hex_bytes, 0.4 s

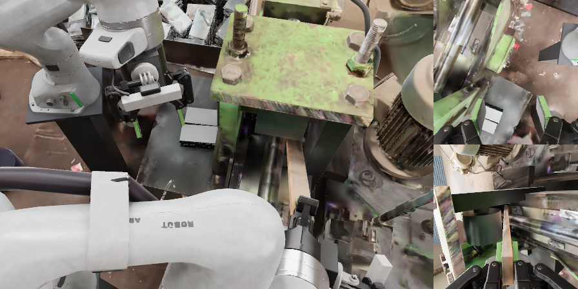R 141 578 198, 28 63 73, -16 78 -61, 13. L -104 566 354, 11 94 -33, -95 0 -31, 74. Camera 974, 0 87 49, 100 0 0

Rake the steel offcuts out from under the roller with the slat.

7FD7F08356FD8047DAFEE800800800800800800254
